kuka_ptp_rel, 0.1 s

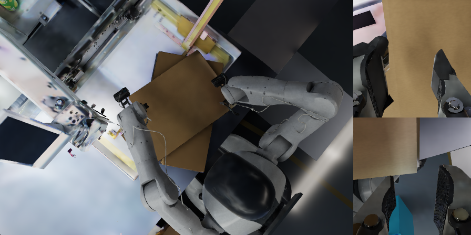R joints -85 56 91 -131 70 40 55, 232 -305 134, -16 -6 -99, -26 -96 10, 32. L joints -40 -97 58 -52 -76 11 -63, 543 13 140, 10 -14 -99, -27 -96 11, 32. Camera 349 -16 1540, 3 -4 -100, -77 -64 0

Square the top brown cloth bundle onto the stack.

R: PTP_REL {A1 -1.72, A2 -0.73, A3 -0.04, A4 -0.35, A5 0.26, A6 0.36, A7 -2.25}
R: GRIP(32.2)
L: PTP_REL {A1 0.86, A2 -0.04, A3 0.17, A4 -0.34, A5 0.07, A6 -0.04, A7 1.05}
L: GRIP(32.2)
